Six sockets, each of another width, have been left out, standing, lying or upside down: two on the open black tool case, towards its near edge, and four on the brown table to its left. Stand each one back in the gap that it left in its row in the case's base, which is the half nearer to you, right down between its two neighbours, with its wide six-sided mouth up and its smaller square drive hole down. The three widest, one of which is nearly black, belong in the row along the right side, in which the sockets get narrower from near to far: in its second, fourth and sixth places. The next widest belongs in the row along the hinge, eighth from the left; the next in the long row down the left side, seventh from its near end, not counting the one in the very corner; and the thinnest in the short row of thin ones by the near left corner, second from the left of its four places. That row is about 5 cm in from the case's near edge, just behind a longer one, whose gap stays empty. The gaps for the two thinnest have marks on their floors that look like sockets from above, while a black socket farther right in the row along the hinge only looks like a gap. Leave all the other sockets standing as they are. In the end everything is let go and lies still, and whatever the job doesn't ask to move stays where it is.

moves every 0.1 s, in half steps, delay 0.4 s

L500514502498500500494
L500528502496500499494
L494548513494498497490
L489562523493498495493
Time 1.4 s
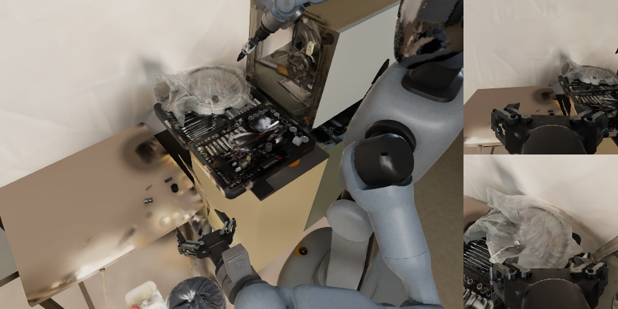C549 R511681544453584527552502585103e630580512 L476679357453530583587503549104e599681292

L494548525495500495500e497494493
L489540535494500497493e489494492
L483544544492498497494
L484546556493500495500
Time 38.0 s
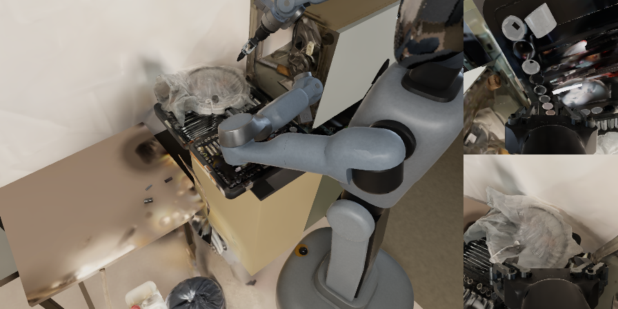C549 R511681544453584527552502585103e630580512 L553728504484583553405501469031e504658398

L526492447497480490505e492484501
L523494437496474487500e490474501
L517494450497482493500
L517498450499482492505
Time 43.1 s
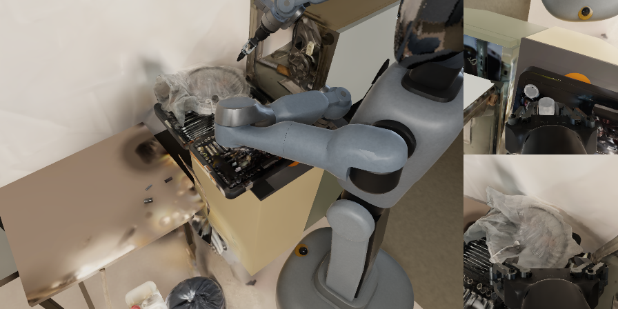C549 R511681544453584527552502585103e630580512 L567729471483591538435518426033e501643400

L500498512483476475490e498488502
L493494519485476478490
L495494518483476475490
L498498514484476473490
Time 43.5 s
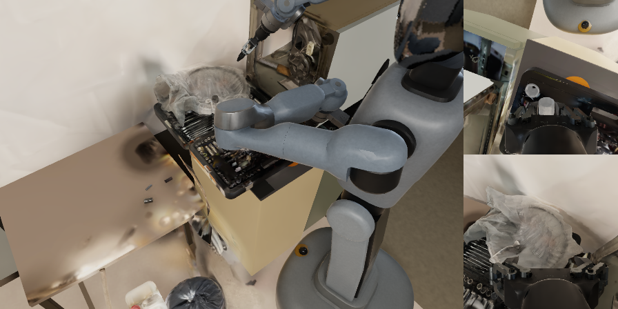C549 R511681544453584527552502585103e630580512 L568728470490596527445517418033e501644400

L498500514486476474490e495498491
L498502512486476472490e493490491
L491500517488476474490
L491502517490476472490
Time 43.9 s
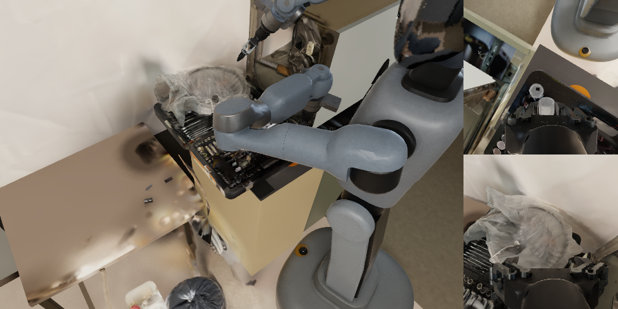C549 R511681544453584527552502585103e630580512 L568727473504599516462516409033e500644399

L500502514490476470490
L500502512490476470490e493514479
L502502512491478468490e493510479
L496504514492478471490
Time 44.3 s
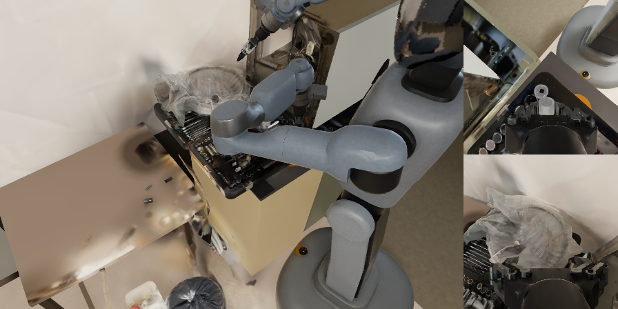C549 R511681544453584527552502585103e630580512 L568726475522597509479513403033e499646396

L496504514494476471490
L500502512496478469490
L500504512497478467490
L500506512499478467490
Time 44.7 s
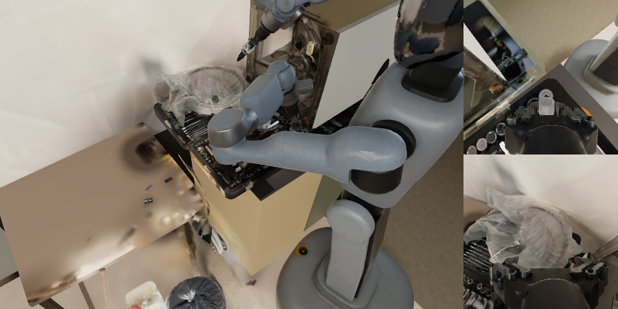C549 R511681544453584527552502585103e630580512 L569726478541591508497510401033e498651391

L502504512501478468490
L503504510501478466490
L503504510503478466490
L501506510505478468490
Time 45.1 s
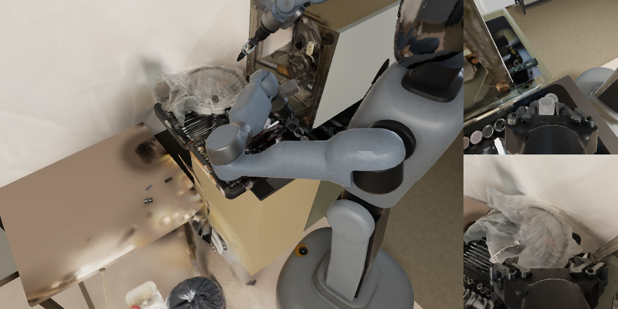C549 R511681544453584527552502585103e630580512 L570726480556582513512507401033e498658384

L503504510505480468490
L503506510507480467490
L501508510509480467490
L501512508509480469490
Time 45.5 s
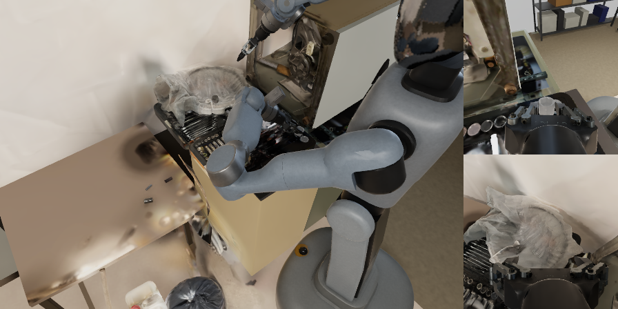C549 R511681544453584527552502585103e630580512 L570726482571566524528505404033e500667376

L503510508511480469490
L501508504507488481490
L498508500501496494490
L499496504
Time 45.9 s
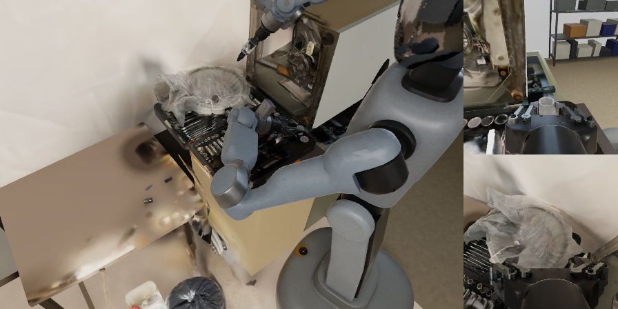C549 R511681544453584527552502585103e630580512 L571727485580545540543503410033e504677366

L502496502
hold
hold
L502504502500498498490
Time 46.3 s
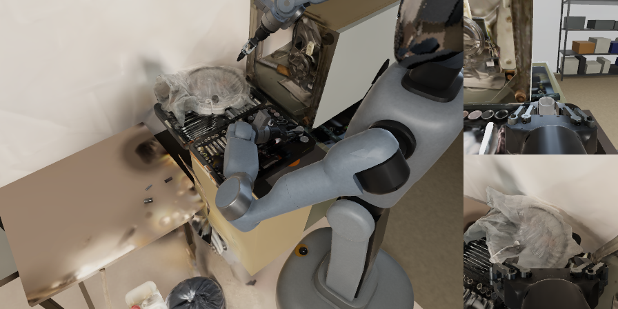C549 R511681544453584527552502585103e630580512 L571728485581537545548502412033e506681363

L500512502501498496490
L500518500
L498520500
L500518498
L502518498
L501522496
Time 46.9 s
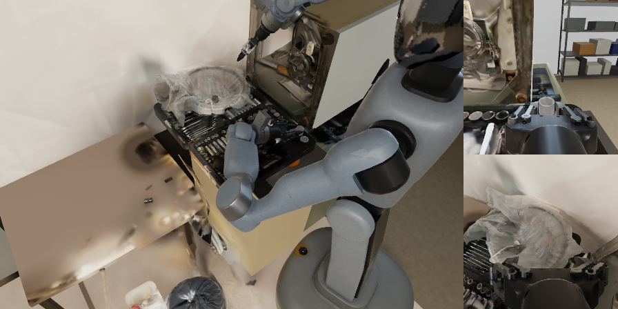C549 R511681544453584527552502585103e630580512 L571729486581536546549502413033e507682363

L499526496
L499528494
L499528494
L499526494
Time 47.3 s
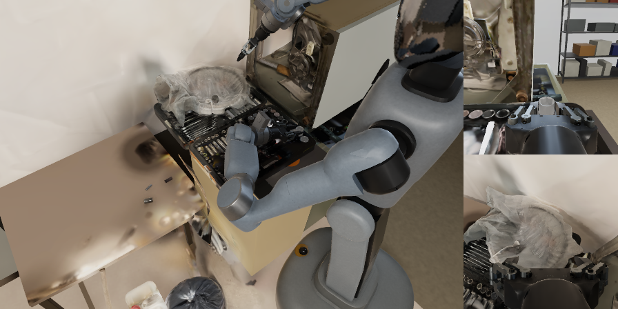C549 R511681544453584527552502585103e630580512 L571730486582534546548503413033e508683363

L499526494
L499526494
L499526494
L499526494
